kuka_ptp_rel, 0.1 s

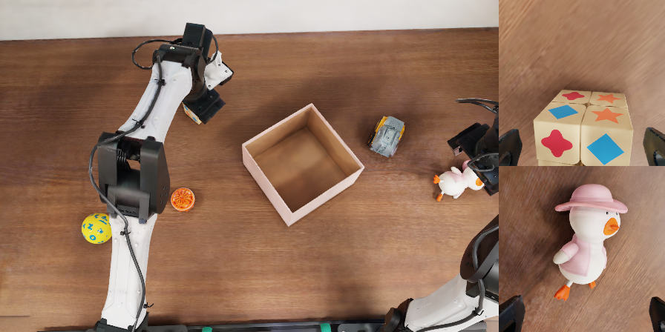R joints -27 104 83 -63 6 36, 315 -431 118, 5 -14 -99, -89 -45 2, 83. L joints -14 145 129 -62 -5 32, 530 138 40, 22 3 -97, -68 -71 -18, 80. Camera 20 16 901, 37 0 -93, -3 -100 -1

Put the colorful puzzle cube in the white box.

R: GRIP(81.9)
L: PTP_REL {A1 -0.01, A2 -0.15, A3 -0.48, A4 0.33, A5 0.10, A6 0.05}
L: GRIP(79.0)
